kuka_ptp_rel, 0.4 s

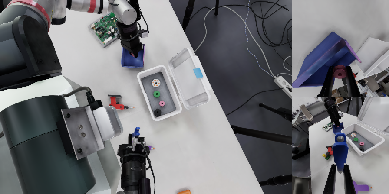R joints 17 -53 36 -135 -49 26 -119, 111 -57 198, 28 77 -57, 83 -49 -26, 16. L joints -27 59 -36 -72 93 58 74, 267 331 74, -5 -41 -91, 40 -85 35, 27. Camera 182 -23 918, 6 14 -99, 91 -40 0

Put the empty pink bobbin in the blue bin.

R: GRIP(0.0)
L: PTP_REL {A1 -0.01, A2 0.05, A3 -0.06, A4 -0.08, A5 -0.04, A6 -0.03, A7 -0.06}
L: GRIP(44.5)
